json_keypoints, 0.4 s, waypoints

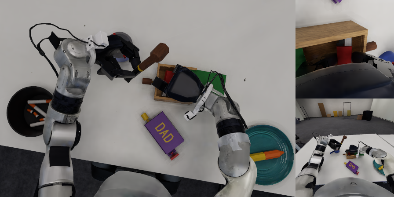R 359 -12 50, 15 36 -92, -5 93 35, 22, tips -19 65 119, -20 103 119, -53 46 56. L 344 77 181, -46 -87 -19, 80 -33 -50, 13, tips 6 74 122, 12 103 120, 51 52 62. Camera 234 20 751, 10 2 -99, 22 -98 0
{"right": {"points": [341.7, -55.0, 160.4, 360.5, -32.0, 42.2, 358.4, 7.7, 57.2], "thumb": [-19.4, 64.7, 118.9], "index": [-19.6, 102.8, 118.5], "middle": [-52.7, 46.4, 55.7]}, "left": {"points": [400.0, 181.3, 203.5, 357.7, 72.0, 172.9, 330.8, 82.8, 189.5], "thumb": [5.7, 73.5, 121.7], "index": [11.6, 103.0, 120.4], "middle": [50.7, 51.9, 61.7]}}

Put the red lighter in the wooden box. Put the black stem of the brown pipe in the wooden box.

{"right": {"points": [342.3, -53.9, 163.4, 361.1, -20.2, 49.4, 360.0, -1.5, 56.5], "index": [-19.6, 102.9, 118.6]}, "left": {"points": [400.3, 181.6, 203.1, 352.6, 74.5, 175.7, 336.5, 81.0, 185.6], "index": [11.7, 103.1, 120.4]}}
